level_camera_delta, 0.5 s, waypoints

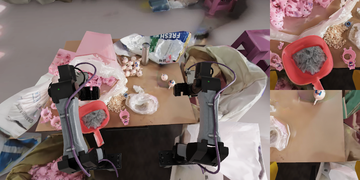R 264 667 419, -4 89 45, 100 3 3, 93. L -252 622 378, -1 88 48, 100 -2 4, 93. Camera 936, -1 84 54, 100 1 0

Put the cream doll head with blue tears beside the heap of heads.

R500629630522507498494
